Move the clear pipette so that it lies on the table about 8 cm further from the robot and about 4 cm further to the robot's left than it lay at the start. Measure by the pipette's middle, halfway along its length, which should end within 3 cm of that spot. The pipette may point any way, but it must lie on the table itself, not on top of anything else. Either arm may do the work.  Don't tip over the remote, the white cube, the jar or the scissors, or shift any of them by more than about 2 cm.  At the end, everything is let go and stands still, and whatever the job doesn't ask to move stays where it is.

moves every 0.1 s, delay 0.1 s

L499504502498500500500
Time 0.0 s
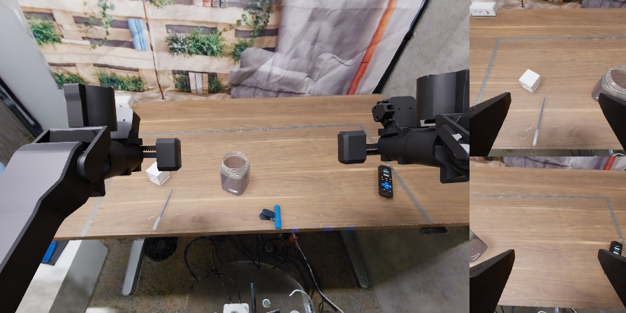C546 R568583343494567574599497510086 L446581338494567574600503506086

L497514506494500502500
L494528511487501503500
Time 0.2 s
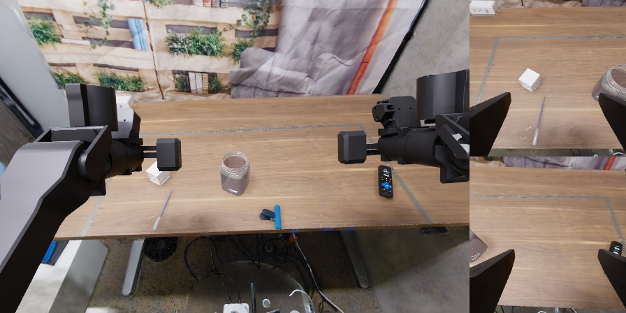C546 R568583343494567574599497510086 L446582339494569573600503505086

L493542515481503504500
L489552515476503504500
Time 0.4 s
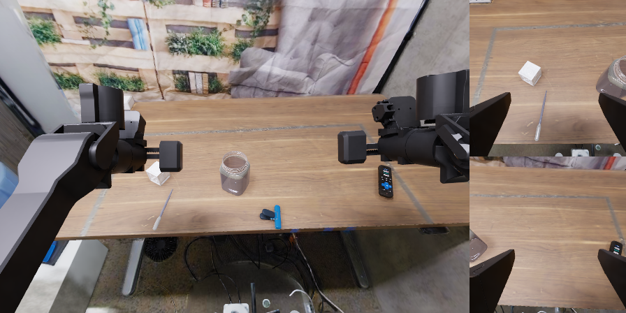C546 R568583343494567574599497510086 L445589341493576565600506504086

L489560513473504504500
L488564509472504503500
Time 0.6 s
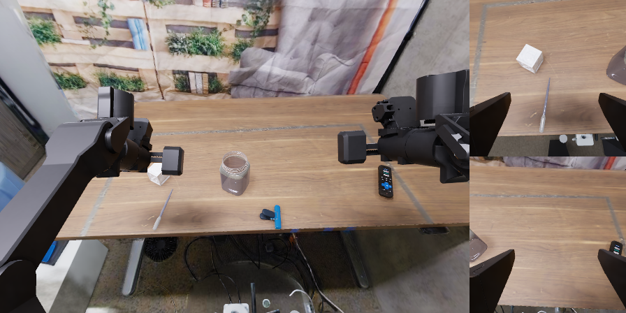C546 R568583343494567574599497510086 L443600344492586551600509500086

L488566504471505501500
L488563499472505500500
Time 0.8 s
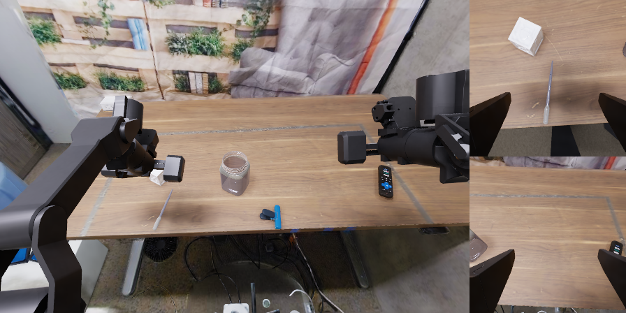C546 R568583343494567574599497510086 L440613346493594533599510495086

L489557495475505500500
L491548493479505499500
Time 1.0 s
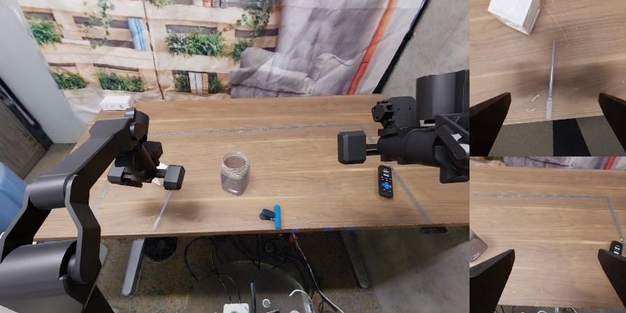C546 R568583343494567574599497510086 L438625346494599514599507490086

L494535494484503499500
L496520496490502499500
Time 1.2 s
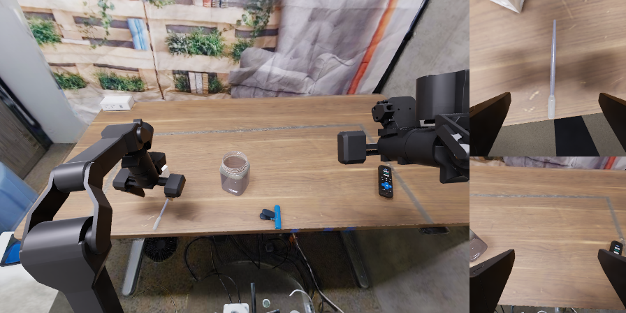C546 R568583343494567574599497510086 L437634344496600501599504485086

L498507499497501500500
hold
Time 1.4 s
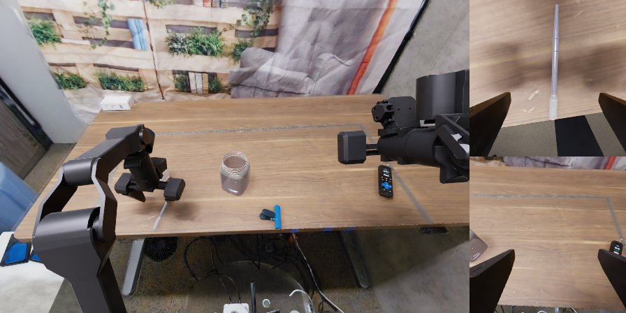C546 R568583343494567574599497510086 L436638343497600495599503484086

hold
hold
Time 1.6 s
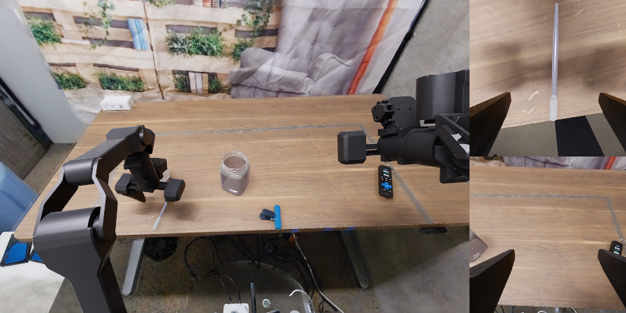C546 R568583343494567574599497510086 L436638343497600495599503484086

hold
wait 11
L500501501500500500460
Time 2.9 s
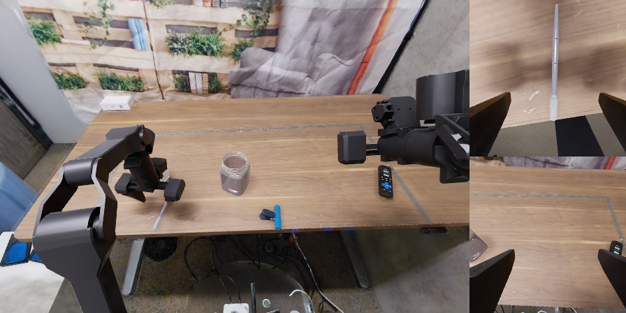C546 R568583343494567574599497510086 L436638344496600495599503484086

L499504500499500500460
L500505500500500500463
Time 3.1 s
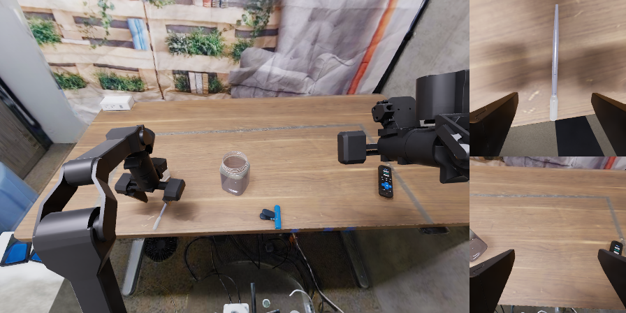C546 R568583343494567574599497510086 L436638344496600495599503484061

L500505500500500500484
L500505500500500500505
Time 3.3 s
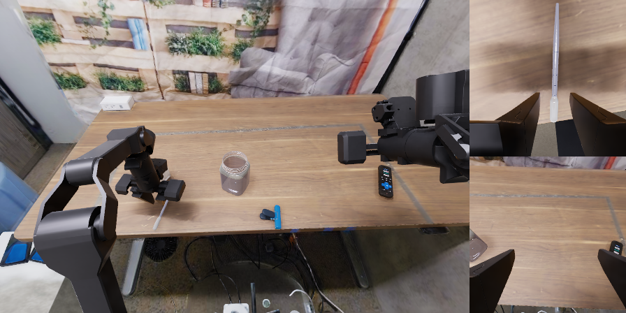C546 R568583343494567574599497510086 L436639344496600495599503484032

L500505500
L500506500
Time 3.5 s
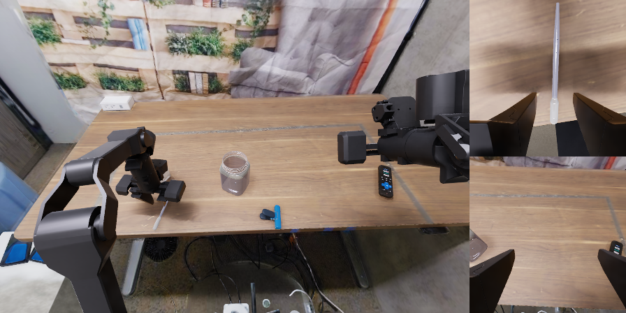C546 R568583343494567574599497510086 L436640344496600495599503484034

L500505500
L500505499
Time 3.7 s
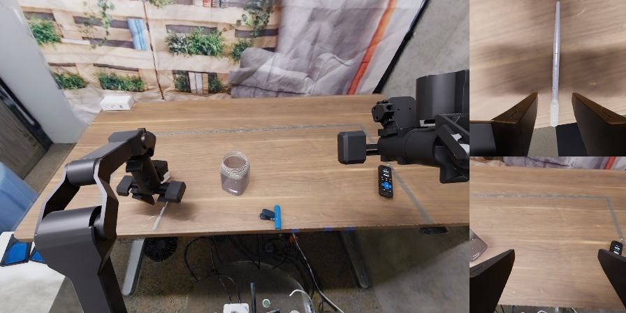C546 R568583343494567574599497510086 L436641344496600495599503484033

L500505499
L501505500
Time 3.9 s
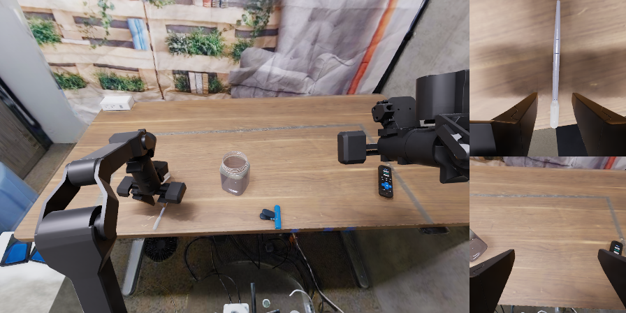C546 R568583343494567574599497510086 L436642344496600495599503484033

L501505500
L500505500
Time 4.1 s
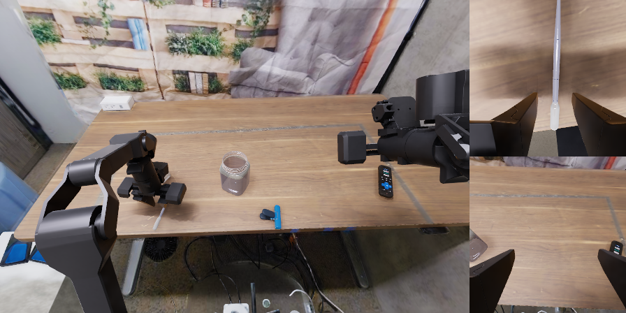C546 R568583343494567574599497510086 L436643344496600495599503484033

L500505500
L501505499
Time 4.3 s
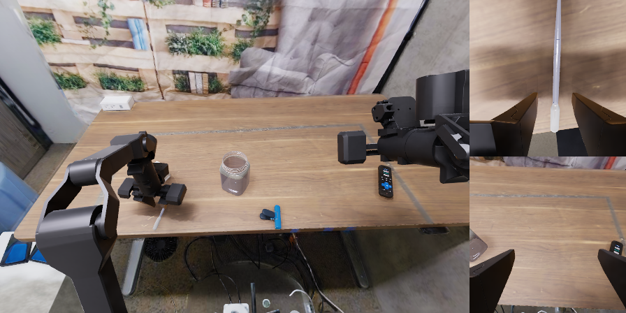C546 R568583343494567574599497510086 L436644344496600495599503484033

L500505500
L500505500
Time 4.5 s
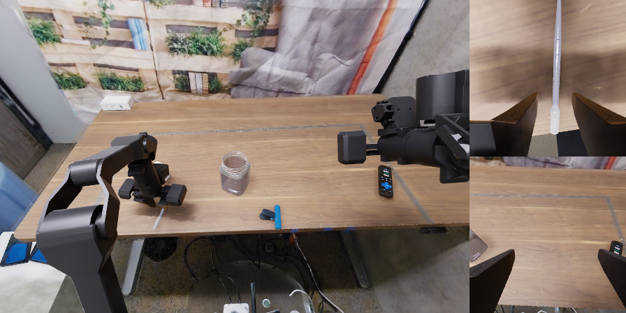C546 R568583343494567574599497510086 L436645343496600495599503484033

L500505500
L501505500
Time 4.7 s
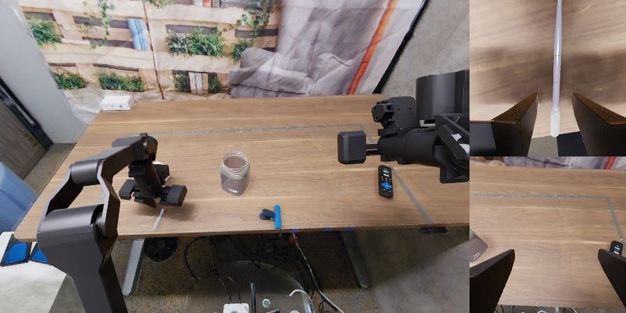C546 R568583343494567574599497510086 L436645343496600495599503484033

L500505500
L500505500
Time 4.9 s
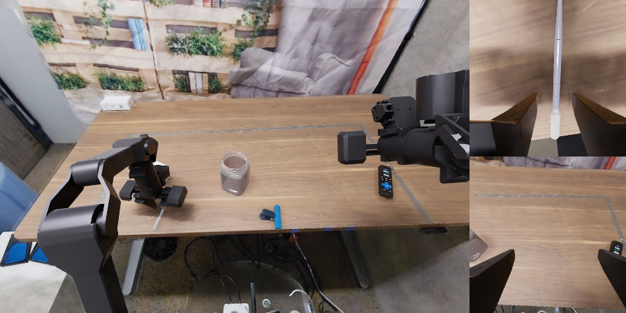C546 R568583343494567574599497510086 L436646343496600495599503484033

L500505500
L500505499
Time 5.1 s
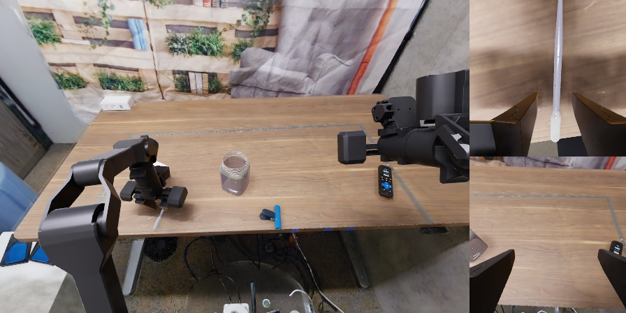C546 R568583343494567574599497510086 L436647343496600495599503484033

L501506499
L500505500
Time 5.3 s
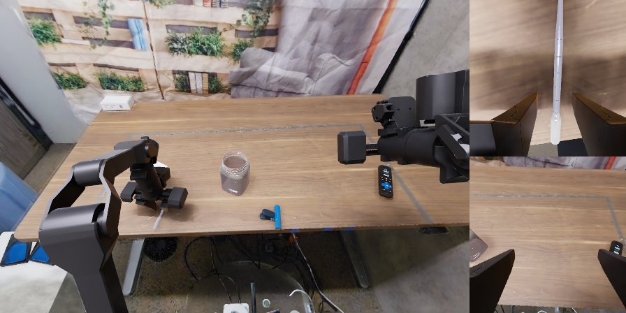C546 R568583343494567574599497510086 L436648343496600495599503484033

L500504500
L499505500
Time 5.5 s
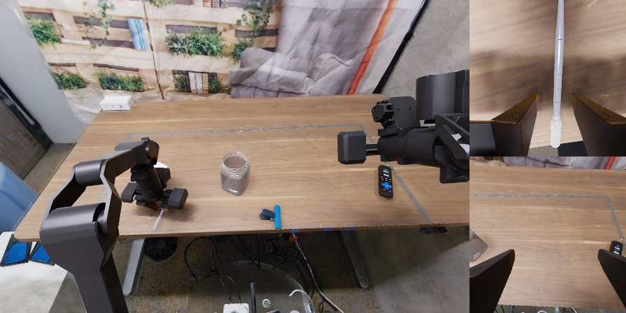C546 R568583343494567574599497510086 L436649343496600495599503484033

L500505499
L501505500
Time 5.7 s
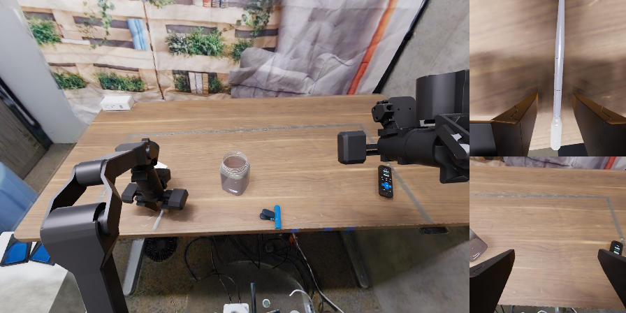C546 R568583343494567574599497510086 L436650343496600495599503484033

L500505500
L500500500
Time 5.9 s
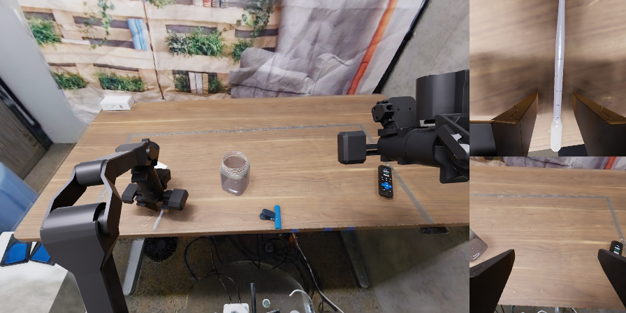C546 R568583343494567574599497510086 L436650343496600495599503484033

L500500500
hold
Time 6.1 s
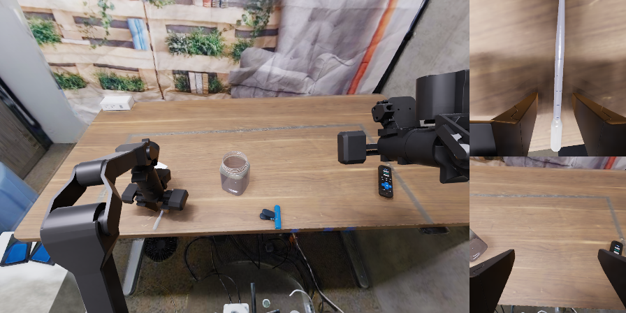C546 R568583343494567574599497510086 L436650343496600495599503484033

hold
L500500500
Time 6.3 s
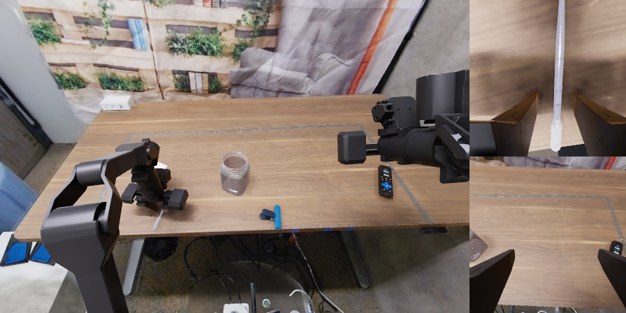C546 R568583343494567574599497510086 L436650343496600495599503484033

L500498500
L500499501501500500467
L501499500501500500467
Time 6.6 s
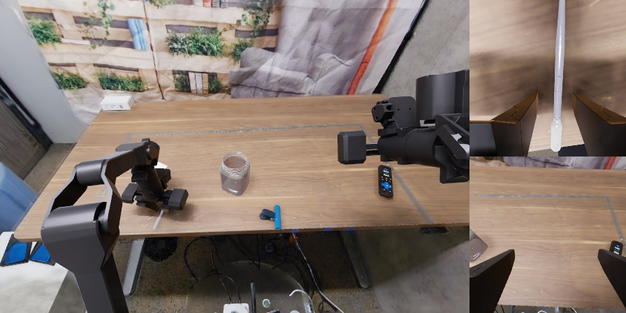C546 R568583343494567574599497510086 L436650343496600495599503484026

L500500499500500500481
hold
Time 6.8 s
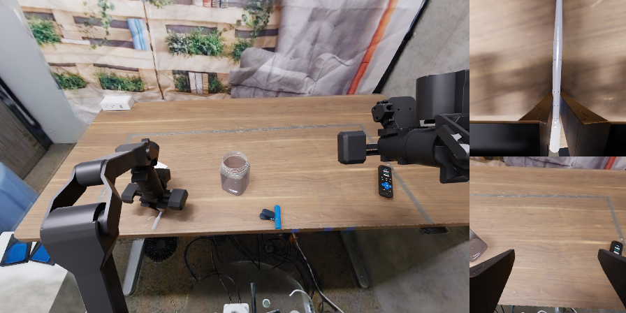C546 R568583343494567574599497510086 L436650344496600496599503484005

hold
hold
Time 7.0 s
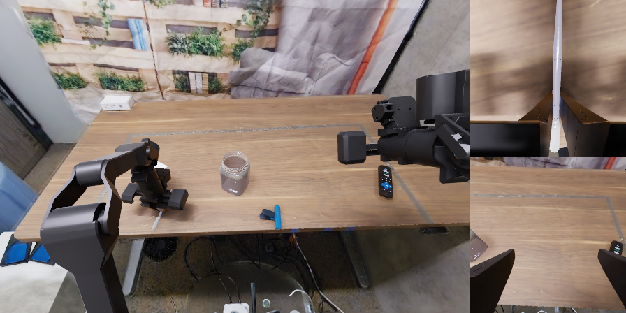C546 R568583343494567574599497510086 L436650344496600496599503484004

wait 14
L497490505500508500496
L494479510500515500496
L491478516500519500496
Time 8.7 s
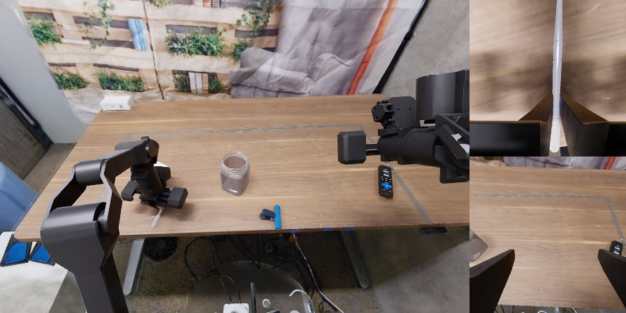C546 R568583343494567574599497510086 L435647345496600497598503478004

L488482520500519500496
L489491518500516500496
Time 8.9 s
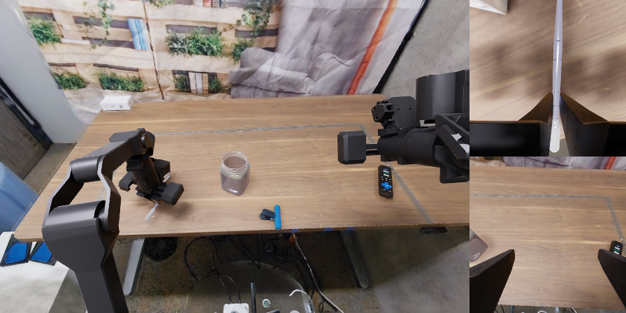C546 R568583343494567574599497510086 L433643349496600497594503465004

L491495515500511500496
L493499512499509500496
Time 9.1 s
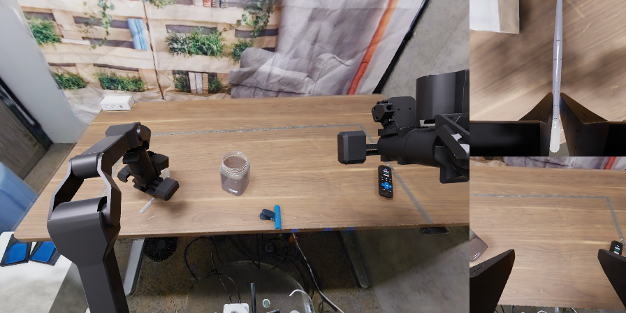C546 R568583343494567574599497510086 L431641353496600497590503456004

L493499512500509500496
L496499508500507500496
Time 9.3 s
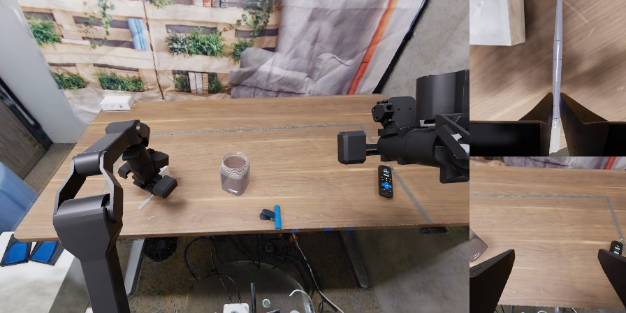C546 R568583343494567574599497510086 L430641355496600497587502451004

L496502507500506500496
L496504507500506499496
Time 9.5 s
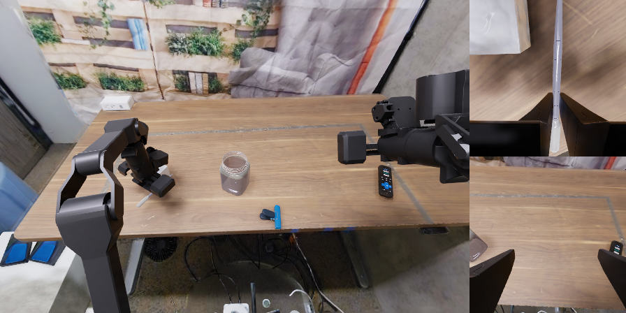C546 R568583343494567574599497510086 L429641357496600497585502447004

L496505508500506499496
L495504508500506500496
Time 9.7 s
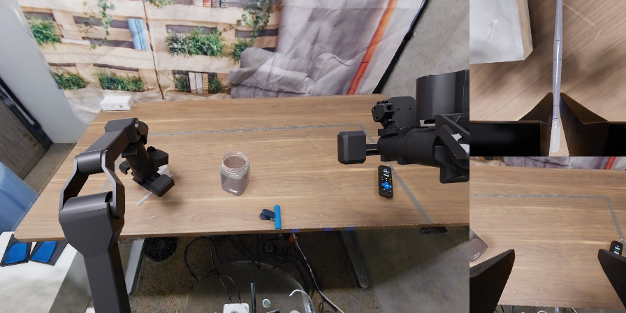C546 R568583343494567574599497510086 L428642359497600498582501443004

L496504507500506500496
L496504506500505500496
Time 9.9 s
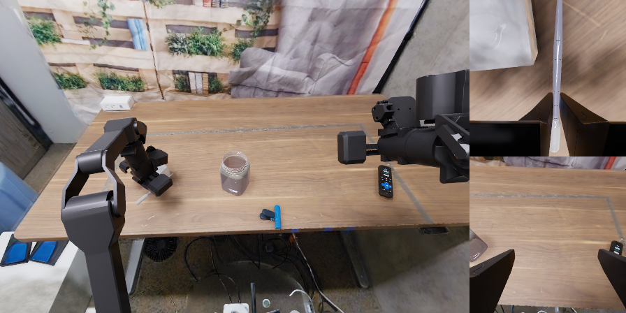C546 R568583343494567574599497510086 L427643360497600498580501440004

L498503504500504500496
L498504503500503500496
